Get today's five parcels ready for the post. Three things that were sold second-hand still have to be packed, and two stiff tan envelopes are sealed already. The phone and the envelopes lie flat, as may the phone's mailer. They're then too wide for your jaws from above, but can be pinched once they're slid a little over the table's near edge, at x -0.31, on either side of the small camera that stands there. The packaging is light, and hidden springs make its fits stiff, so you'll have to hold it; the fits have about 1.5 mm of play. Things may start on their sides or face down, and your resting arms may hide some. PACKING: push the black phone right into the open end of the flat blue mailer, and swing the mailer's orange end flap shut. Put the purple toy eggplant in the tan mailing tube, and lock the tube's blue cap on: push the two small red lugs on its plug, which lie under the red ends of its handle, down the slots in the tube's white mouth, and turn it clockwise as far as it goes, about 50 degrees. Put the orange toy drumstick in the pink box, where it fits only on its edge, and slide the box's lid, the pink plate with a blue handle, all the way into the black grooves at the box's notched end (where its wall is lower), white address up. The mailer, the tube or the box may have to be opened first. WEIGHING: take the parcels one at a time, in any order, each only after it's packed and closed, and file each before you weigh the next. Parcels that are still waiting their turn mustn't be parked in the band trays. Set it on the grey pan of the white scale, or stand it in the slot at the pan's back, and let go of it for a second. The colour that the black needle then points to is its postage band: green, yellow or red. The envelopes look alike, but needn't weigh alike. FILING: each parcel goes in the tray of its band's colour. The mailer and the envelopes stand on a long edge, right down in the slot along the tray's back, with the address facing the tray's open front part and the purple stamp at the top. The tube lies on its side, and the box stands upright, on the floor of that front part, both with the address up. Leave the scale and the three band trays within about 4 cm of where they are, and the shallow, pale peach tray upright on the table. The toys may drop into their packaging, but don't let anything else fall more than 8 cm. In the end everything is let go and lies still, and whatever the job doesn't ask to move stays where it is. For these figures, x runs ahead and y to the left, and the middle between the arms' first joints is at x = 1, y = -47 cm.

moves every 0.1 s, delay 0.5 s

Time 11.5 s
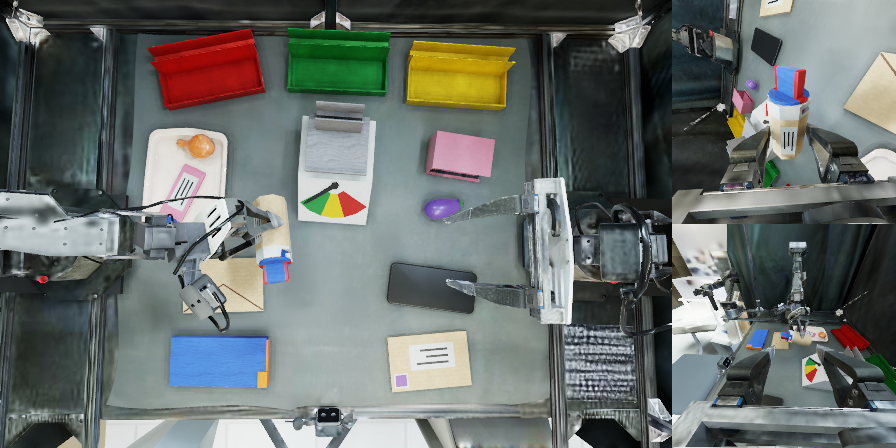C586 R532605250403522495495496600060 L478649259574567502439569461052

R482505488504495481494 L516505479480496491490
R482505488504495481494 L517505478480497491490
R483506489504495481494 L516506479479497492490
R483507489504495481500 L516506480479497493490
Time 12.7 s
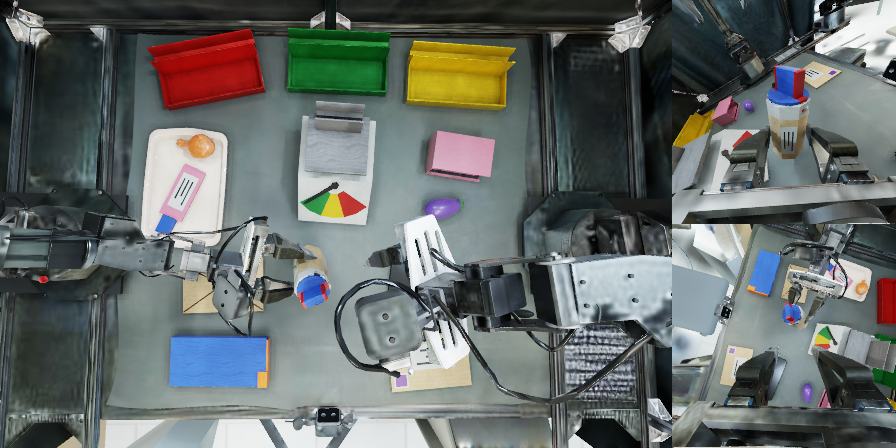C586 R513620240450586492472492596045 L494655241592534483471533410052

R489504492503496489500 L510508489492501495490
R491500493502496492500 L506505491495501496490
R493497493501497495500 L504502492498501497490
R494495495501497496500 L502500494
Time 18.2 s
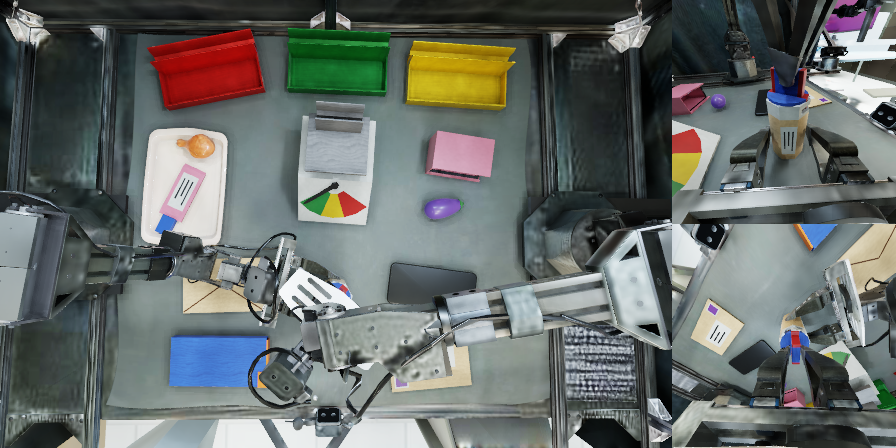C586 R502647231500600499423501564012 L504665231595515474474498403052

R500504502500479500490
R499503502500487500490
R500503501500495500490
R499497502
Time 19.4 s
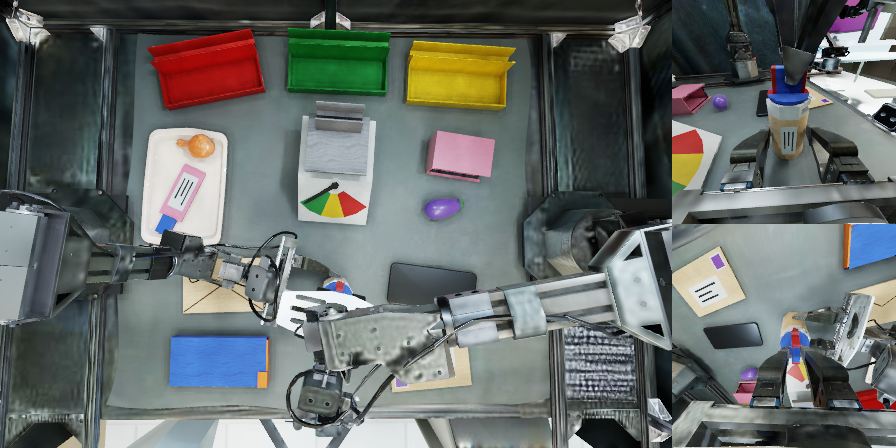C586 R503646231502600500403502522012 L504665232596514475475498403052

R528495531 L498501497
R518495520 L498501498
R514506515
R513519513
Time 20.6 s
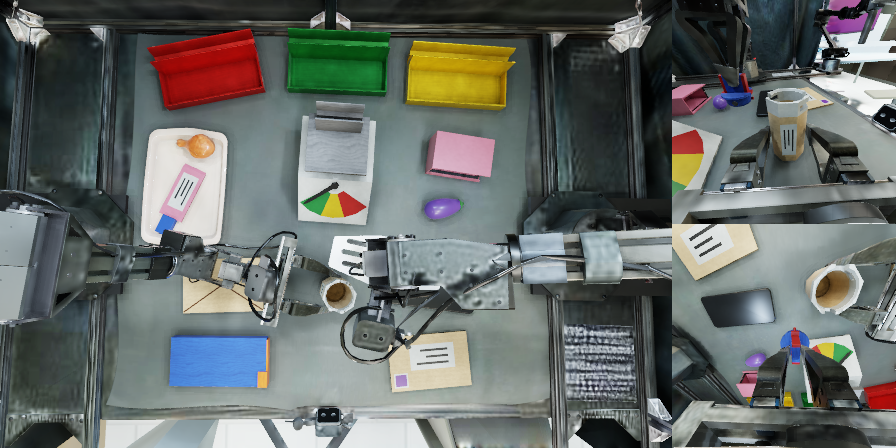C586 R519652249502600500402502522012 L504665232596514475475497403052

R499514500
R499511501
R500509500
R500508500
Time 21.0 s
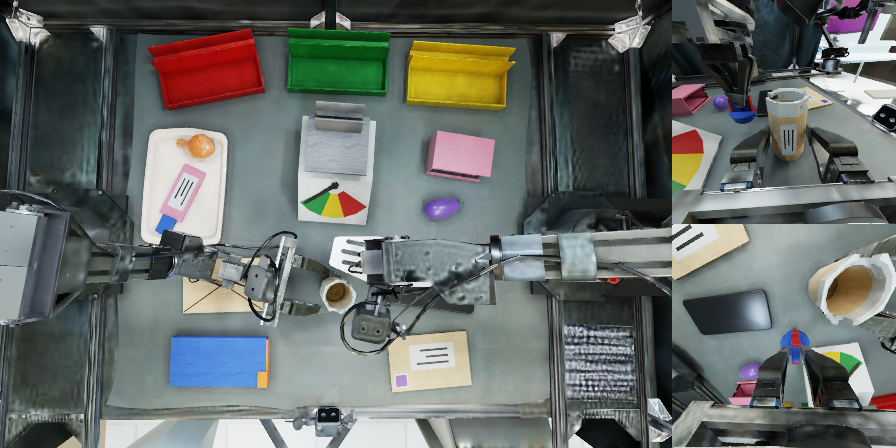C586 R519661249501600500402501522012 L504665232596514475475497403052

R500508500
R500508501
R500508500
R500505500
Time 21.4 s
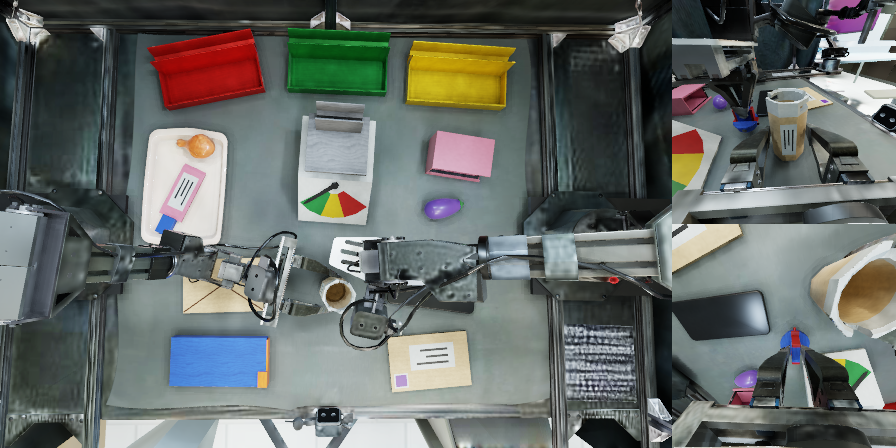C586 R519667249501600500402501522012 L504665232596514475475497403052

R500504500
R500504500
R500504501
R500505500
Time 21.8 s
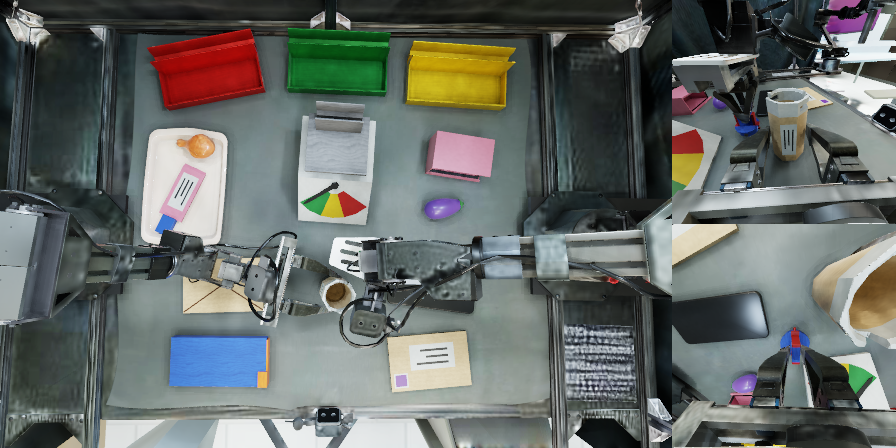C586 R519670249501600500402501522012 L504665232596514475475497403052

R500505500
R500505500
R500505500
R499504500
R500505500
R499504500
R500505500
R500505500
R500504501
R500505500
R500505500
R499504501
R500505500
R500505500
R499504501
R500505500
R500505500
R500503501500500500514
R499500501
R500500500500500500520
R500498501500500500511
R500499499500500500505
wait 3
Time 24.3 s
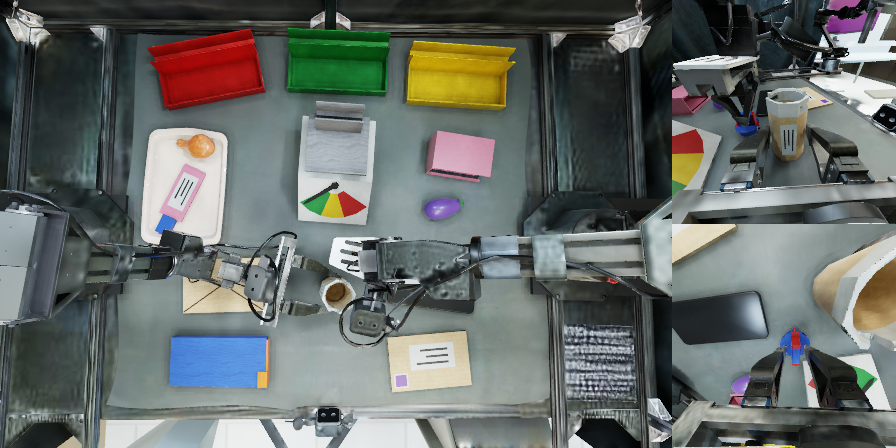C586 R519670249501600500402501522026 L504665232596514475475497403052

R500484500 L501500500500500498490
R499469501 L500500499500500496490
R497468500 L500501500500500496490
R498463506500507503500
R499460512500513503500
R499468512500511503500
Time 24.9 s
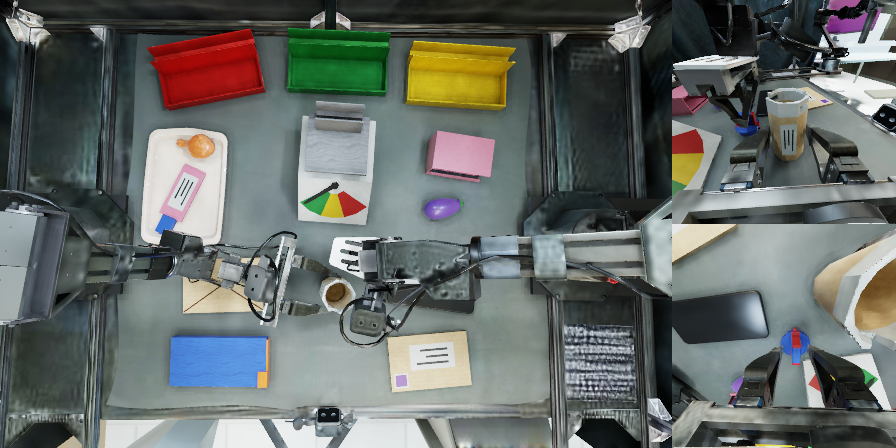C586 R519670249502600500402502521034 L504665232596514475475498403052

R502472515500513503508
R505474517500517503508
R509475522500520503509
R512478524500521503505
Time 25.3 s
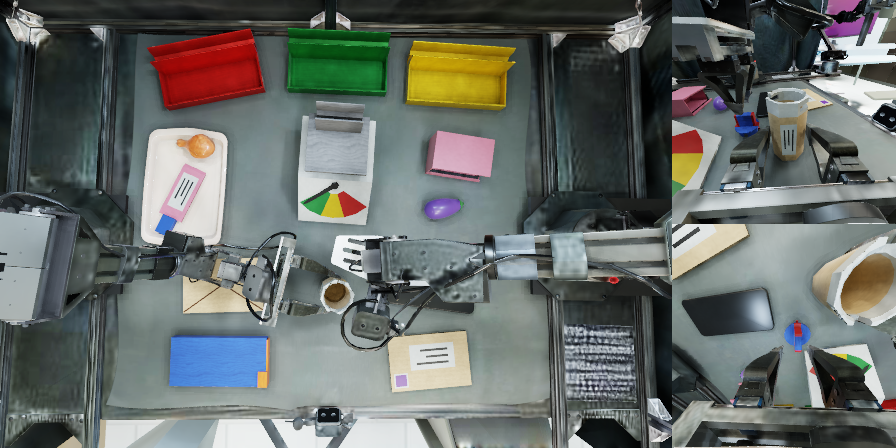C586 R521662250503600500403503525034 L504665232596511475475498403052

R517485523500521502507
R521490521499521501505
R523496519499521501507
R525499518500521501505
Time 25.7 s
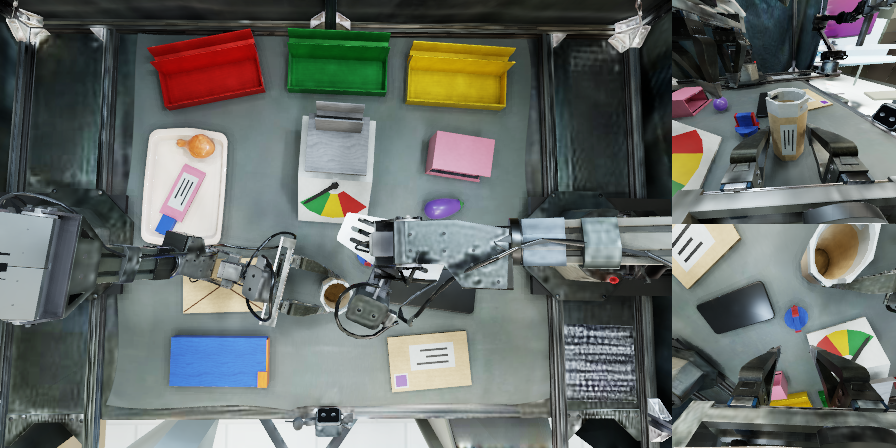C586 R523654255503600500409502542042 L504665232596511475475498403052

R526504516500521502507
R528507513500520502505
R527511509500519502500
R524511505500517501500
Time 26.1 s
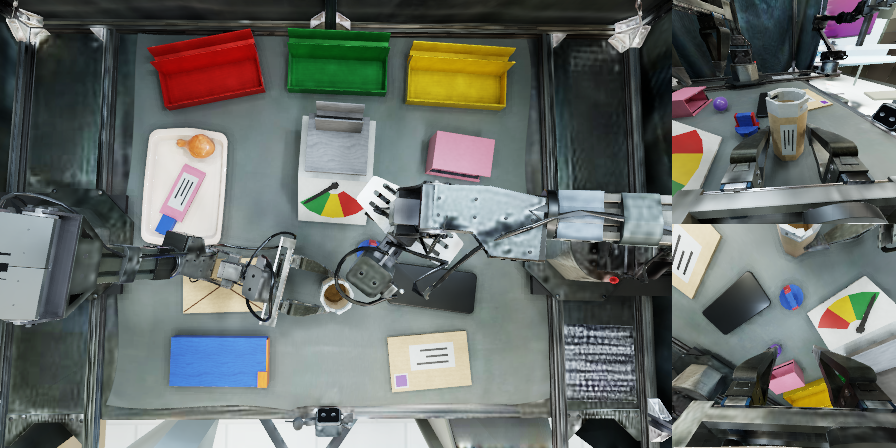C586 R529650263502600500423502564051 L504665232596511475475499403052

R520510503500514501500
R516508500500511501500
R513507499500509502500
R510506499500507501500
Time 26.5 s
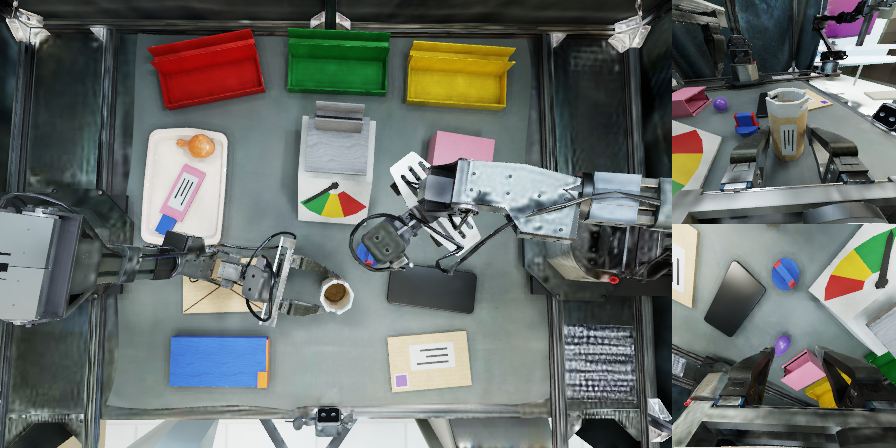C586 R538652269502600499442501582059 L504665232596511475475499403052

R508506500500506501500
R507505500500506501500
R507504500500505501500
R506503499500505501500
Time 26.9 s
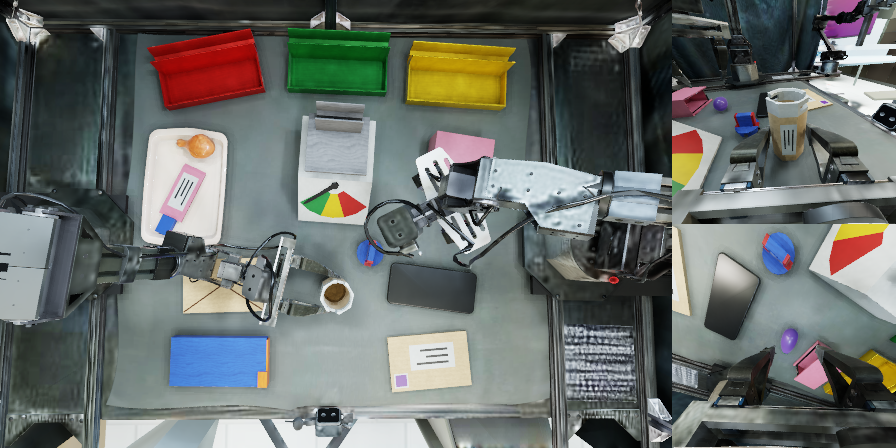C586 R546656270501600499456501590059 L504665232596511475475499403052

R506504499500505501500
R504503500500504501500
hold
hold
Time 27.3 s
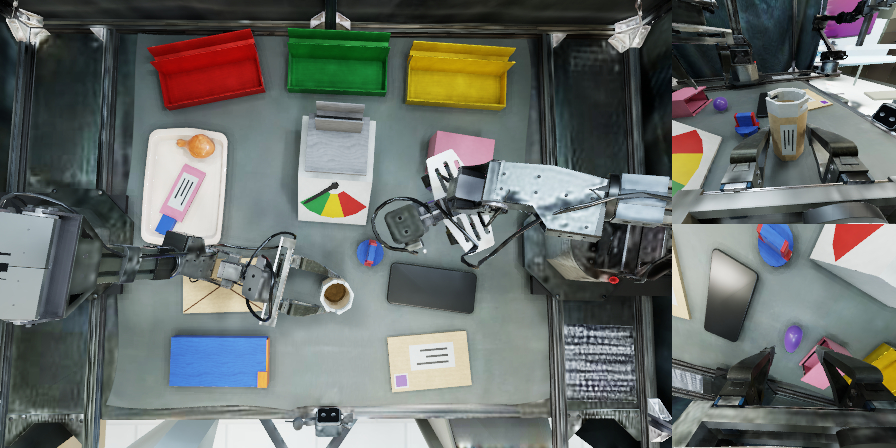C586 R549658269501600499462501593059 L504665232596511475475499403052

hold
hold
hold
hold
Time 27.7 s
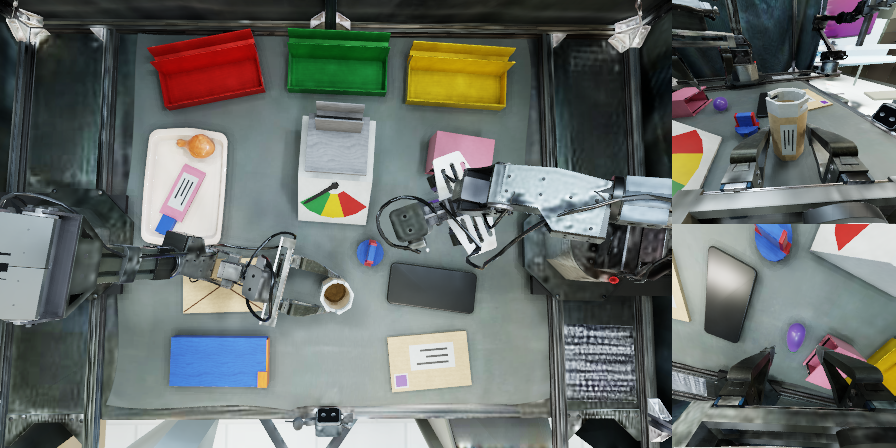C586 R551660269501600499466501594059 L504665232596511475475499403052

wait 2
R501506502500506500500
R502513503501512500500
R502520503501513500500
R503524502500511499500
R502526502500506498500
R501525501
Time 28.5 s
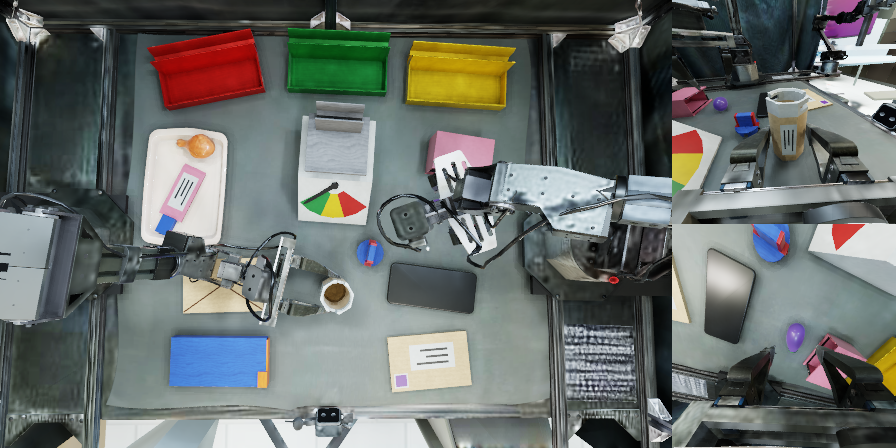C586 R551660269500600499468501595059 L504665232596511475475499403052

R502525501
R502525500
R502517500
R502509500
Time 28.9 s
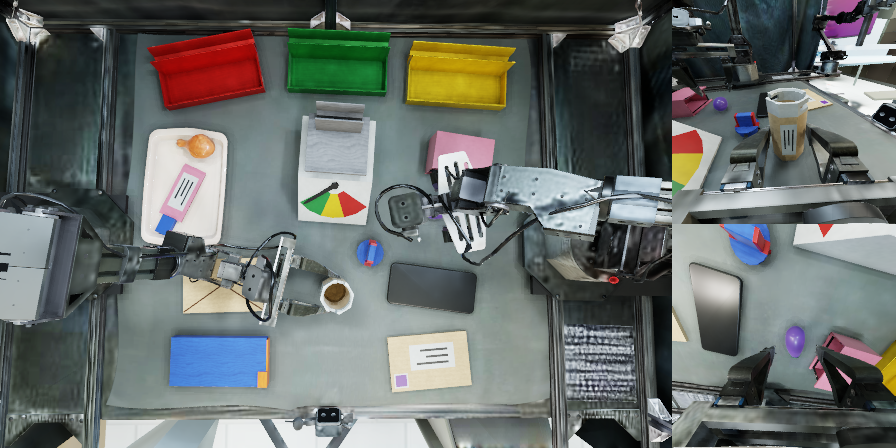C586 R551666270499600500483500599059 L504665232596511475475499403052

R502504500
R502503500
R502503500500499499463
R503504500500499499463
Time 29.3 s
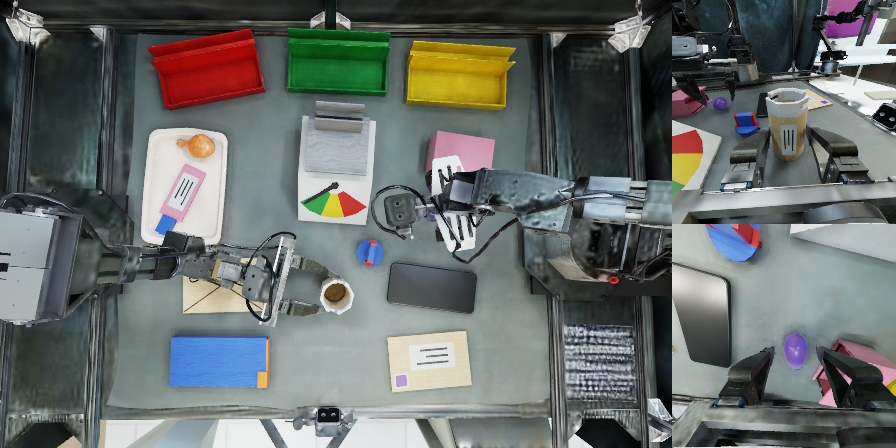C586 R551673270499600500484500599059 L504665232596511475475499403052

R501502500500499499477
R501502500500499499488
R501502500500500499489
R501502499500499499489
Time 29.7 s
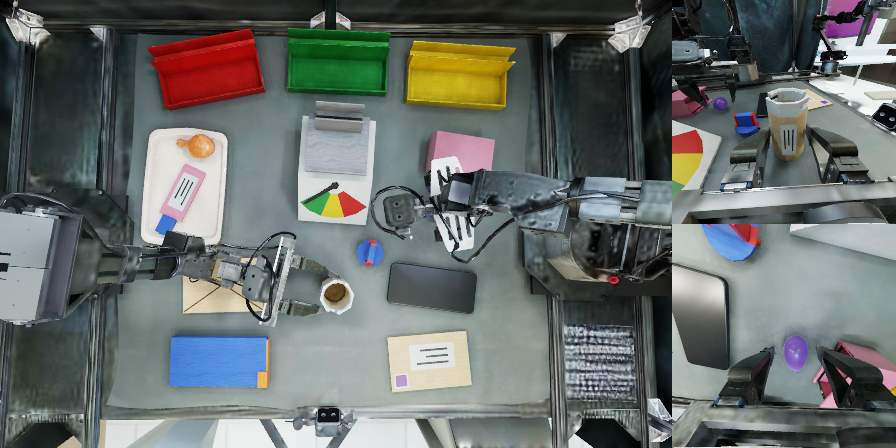C586 R551674270499600500484500599052 L504665232596511475475499403052

R501487499500499500490
R500473499
R493464496501499509490
R486462495503499516490
R483466492504499521490
R483472489503499522490
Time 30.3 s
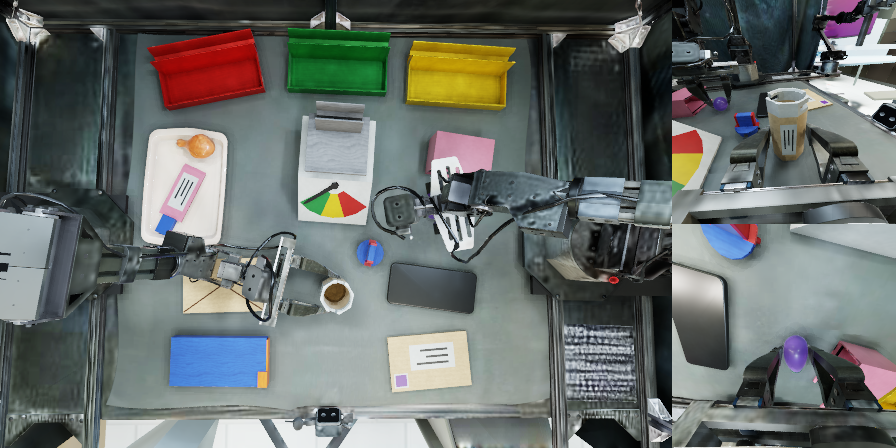C586 R551674270500600500484500599034 L504665232596511475475499403052

R483474487502498523490
R483474488502499523490
R483475487502499523490
R482475486501499523490
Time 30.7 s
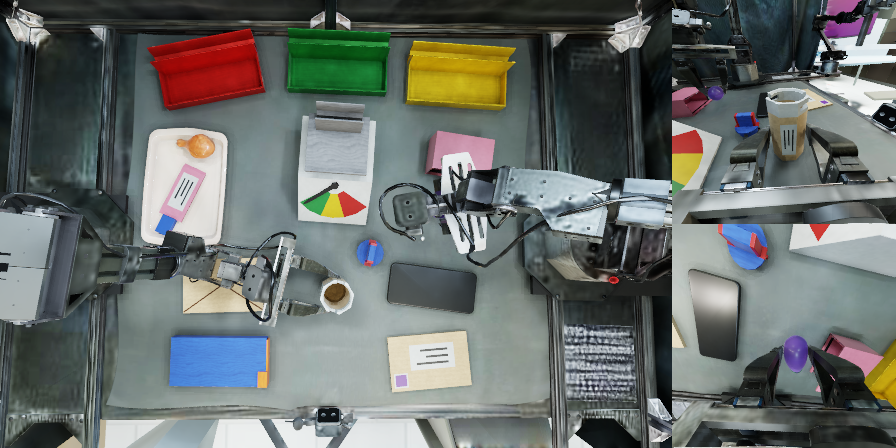C586 R550664270490599502484497599034 L504665232596511475475499403052

R481475486501499523490
R481474485500498522490
R479474484499498523490
R479475484499498523490
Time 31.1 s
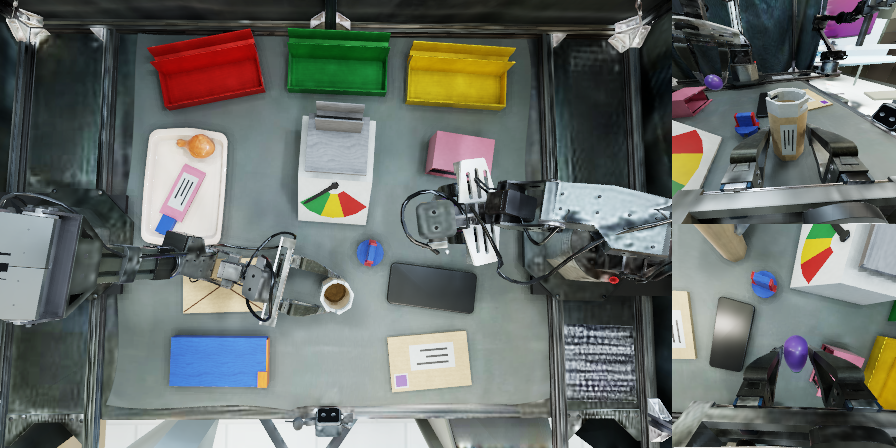C586 R545656266464593504485490598034 L504665232596511475475499403052

R477475482498498523490
R477475481498498522490
R475476480497498522490
R473475478496498522490
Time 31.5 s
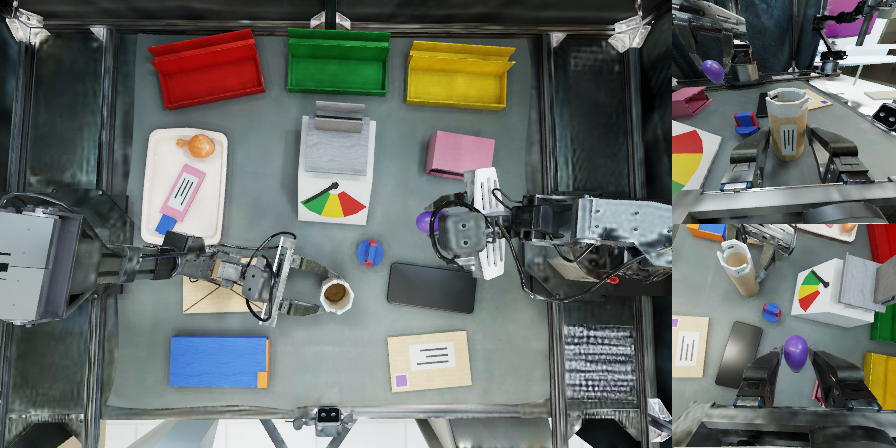C586 R539648262441581504487485598034 L504665232596511475475499403052

R471479476495497522490
R470481475494498521490
R468485474493499521490
R467488473492499520490
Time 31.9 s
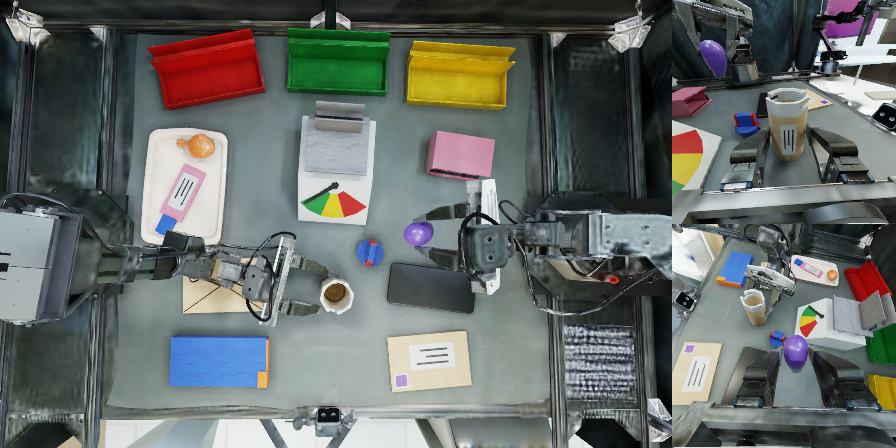C586 R532640257422562502490485598034 L504665232596511475475499403052

R477492481495499514490
R477497480495499513490
R473499479494499514490
R472497477494499515490
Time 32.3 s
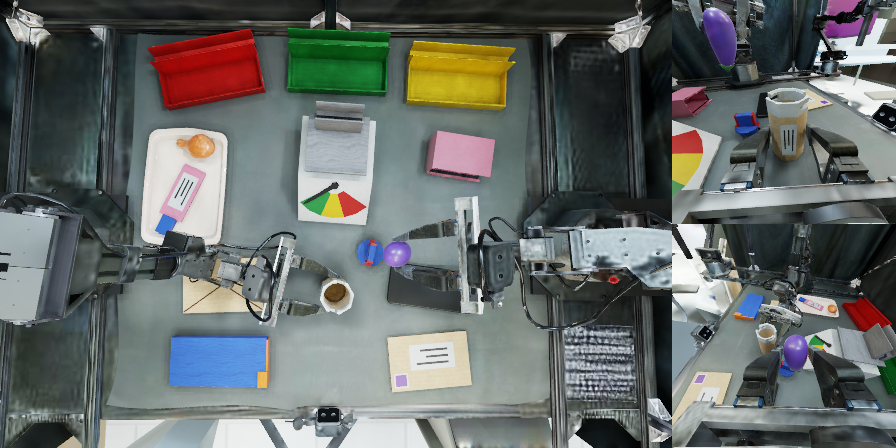C586 R522633249408540496491489599034 L504665232596511475475499403052

R476498479496499513490
R480499483497500511490
R483499485497500509490
R486498488497500508490
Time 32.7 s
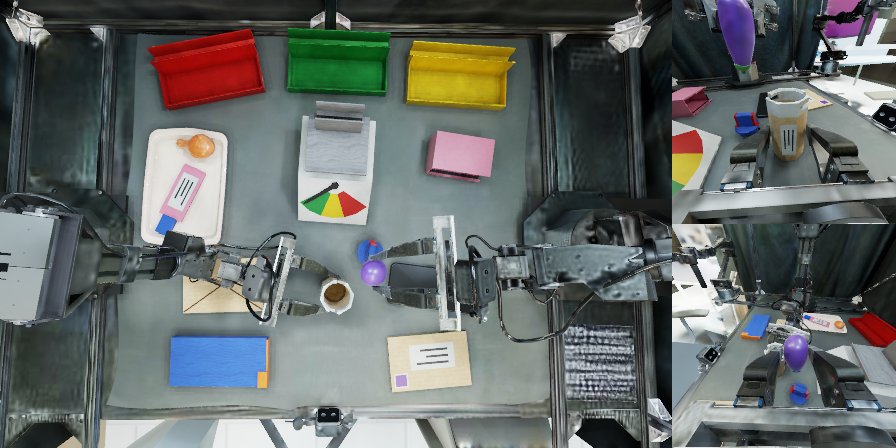C586 R513633242403524493492495600034 L504665232596511475475499403052

R488498489498499506490
R490496490498499506490
R491497491499499505490
R491496490499499505490
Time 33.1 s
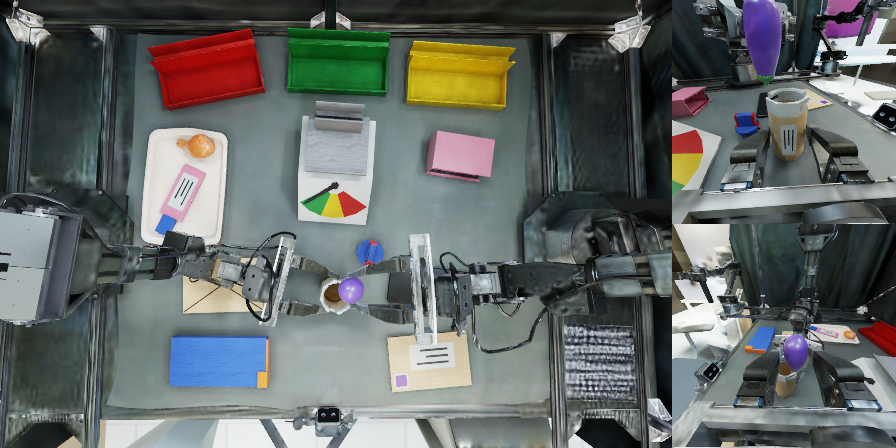C586 R506635236401511492492498600034 L504665232596511475475499403052

R492496491498499505490
R493495491498499505490
R495495493499499504490
R496493494499499503490
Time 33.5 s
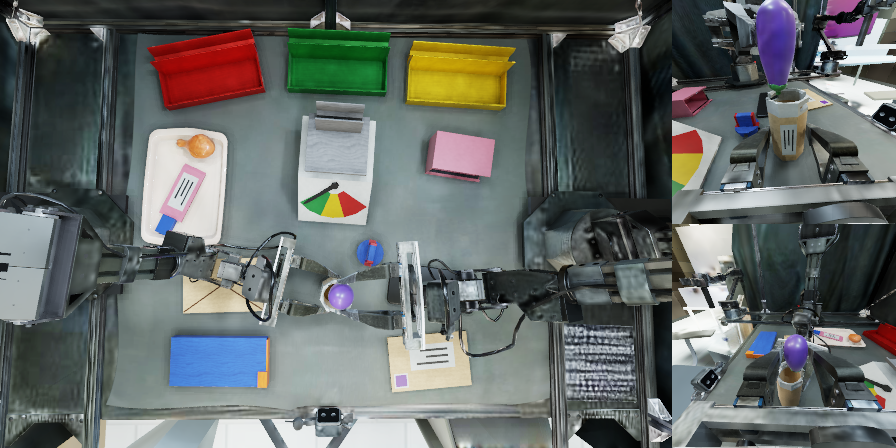C586 R503637234400506492492500600034 L504665232596511475475499403052

R497493495
R498493496
R498493496
R498493496
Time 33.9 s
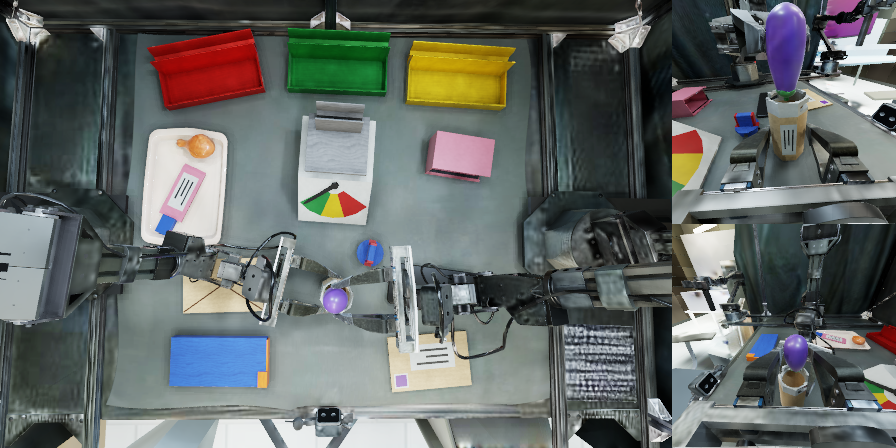C586 R501638232400503492492500600034 L504665232596511475475499403052

R498494497
R500496497
R500496498
R500497499
R500497500
R500498501
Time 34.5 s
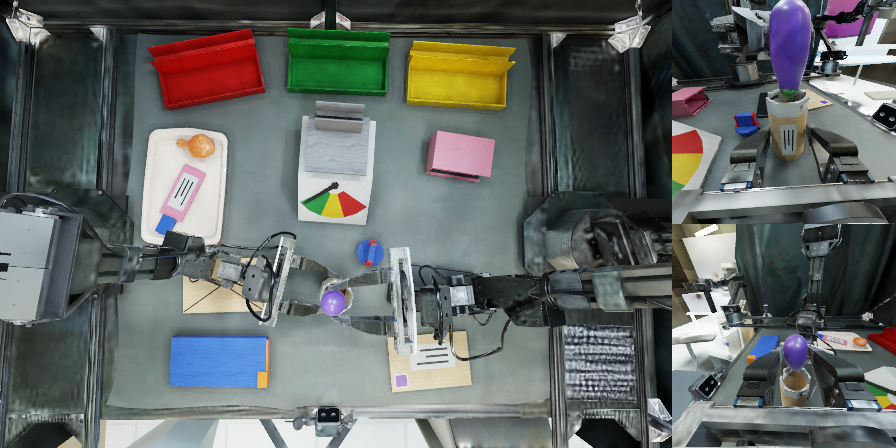C586 R500637232400501492492501600034 L504665232596511475475499403052

hold
hold
hold
hold
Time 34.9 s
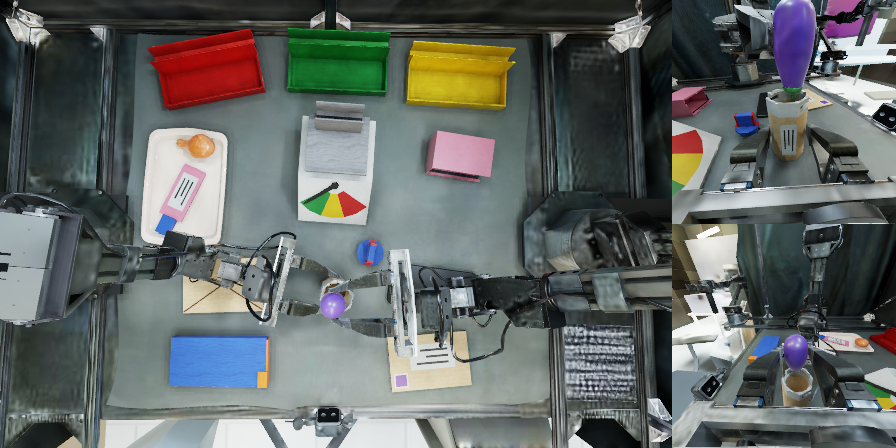C586 R500637231400501491491501600034 L504665232596511475475499403052

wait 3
R505503502
R511504503
R510512503
R506519502
R503526501
R502530501
R503524501
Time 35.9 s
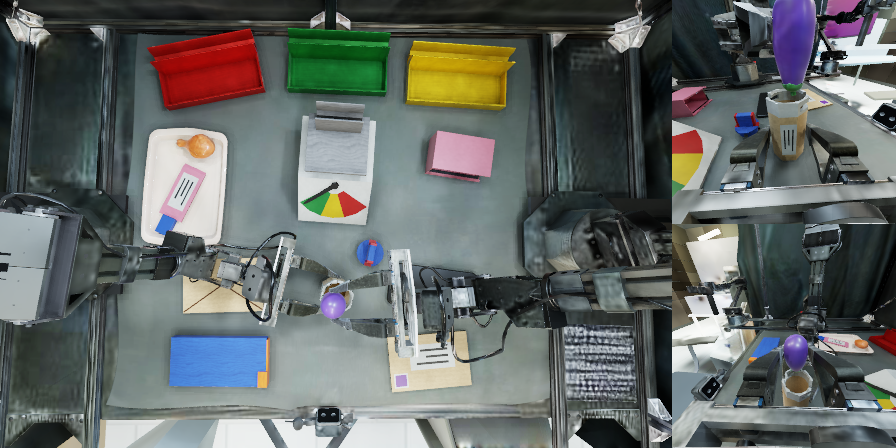C586 R500636231400500491491501600033 L504665232596511475475499403052

R503516501
R503511501501500498523
R503510501500500498523
R503510501500500497516
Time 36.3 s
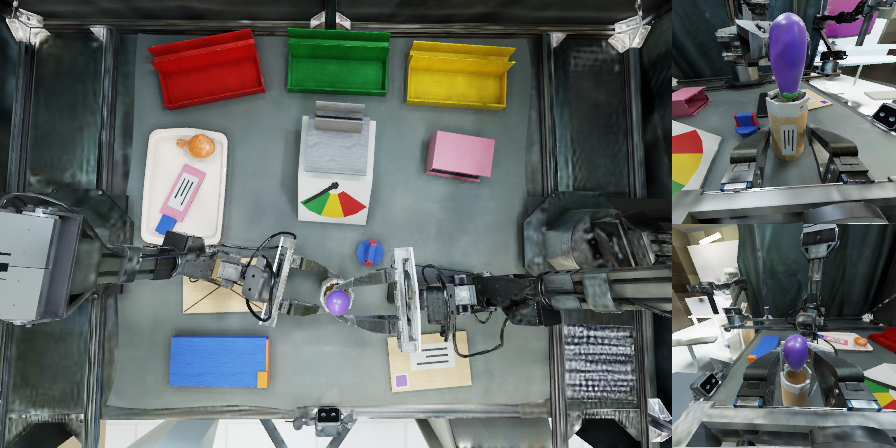C586 R502640232400498492492502600033 L504665232596511475475499403052

R502507501
R501505501
R501504501
hold
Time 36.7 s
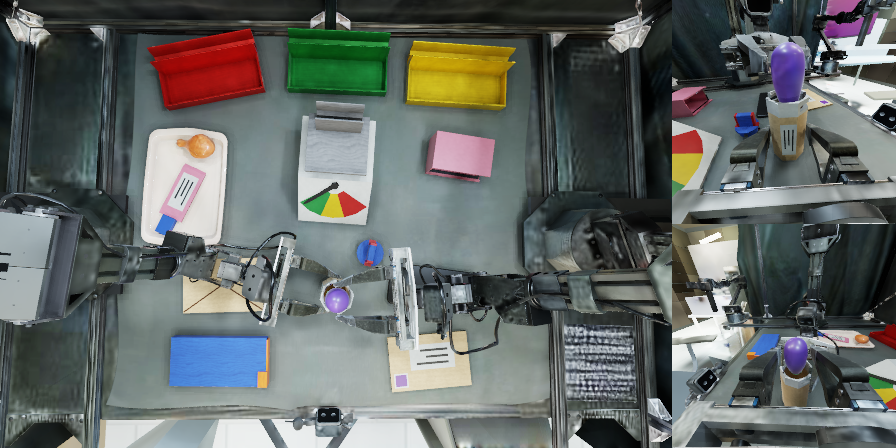C586 R502643232400498492492501600047 L504665232596511475475499403052

hold
hold
R514489500
R528479500501499499500
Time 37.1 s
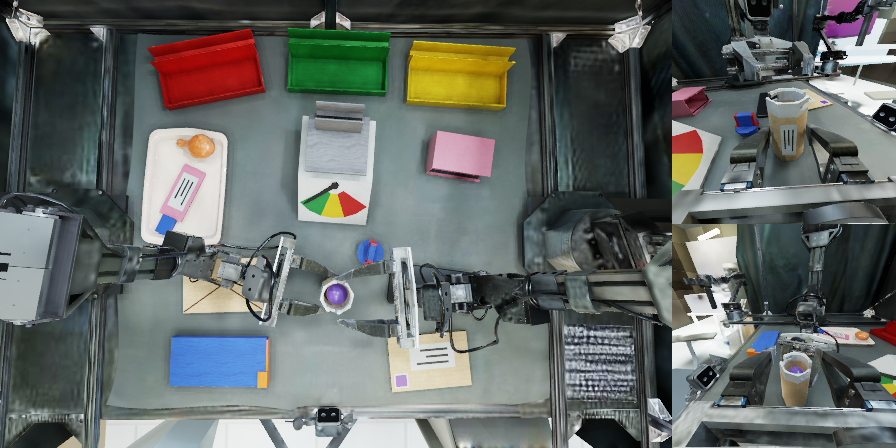C586 R502644232400500492492501600056 L504665232596511475475499403052

R536481491505495495500
R537490482509491492500
R526498485508493493500
R523503485509492492500
R525506483511490490500
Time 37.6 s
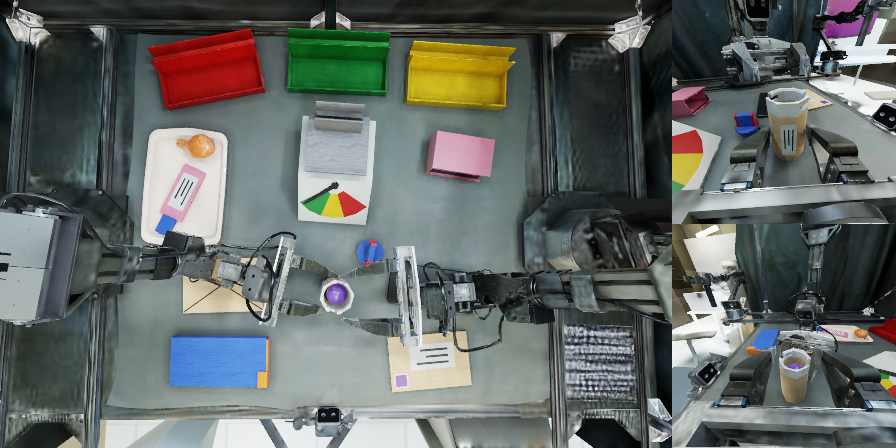C586 R505644232400501492492502600056 L504665232596511475475499403052

R528508482513488488500
R527509482514488488500
R525509486515488489495
R523509489516488489495
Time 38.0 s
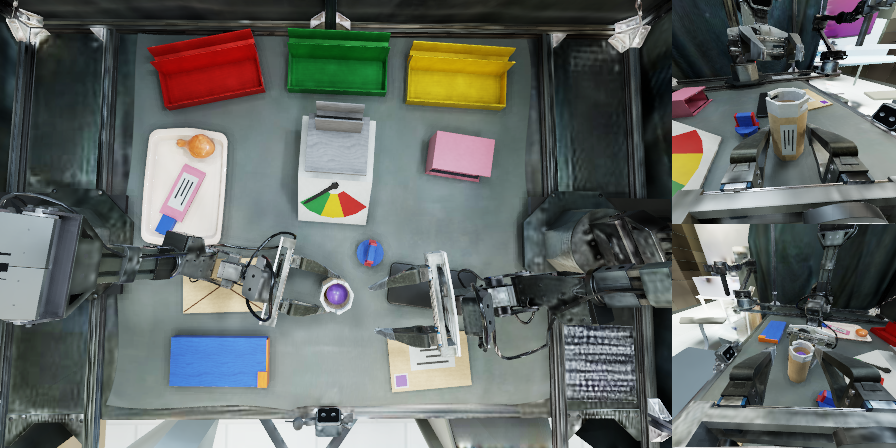C586 R516641228402511484483494598056 L504665232596511475475499403052

R519510494516489489495
R517511496516489489500
R513509498516490489500
R509507502516490489500
